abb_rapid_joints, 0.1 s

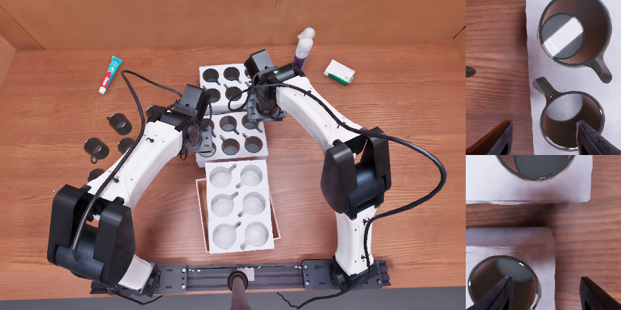R joints 24 127 106 -58 2 20, 439 -63 77, 19 5 -98, 6 -100 -4, 45. L joints -21 102 72 -47 -2 -24, 347 125 88, 22 -4 -97, 5 -100 6, 45. Camera 64 30 795, 33 -1 -94, -2 -100 0
T_ROB_R: MoveAbsJ [24.1,126.7,106.1,-57.7,1.8,20.2], vmax, fine, tool0;
T_ROB_R: g_MoveTo 44.9;
T_ROB_L: MoveAbsJ [-20.7,101.7,71.7,-47.2,-2.0,-23.6], vmax, fine, tool0;
T_ROB_L: g_MoveTo 44.7;

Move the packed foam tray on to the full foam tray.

T_ROB_R: MoveAbsJ [27.6,109.1,82.1,-42.8,5.3,22.8], vmax, fine, tool0;
T_ROB_R: g_MoveTo 46.0;
T_ROB_L: MoveAbsJ [-21.8,95.0,64.5,-39.1,-5.3,-24.8], vmax, fine, tool0;
T_ROB_L: g_MoveTo 45.9;
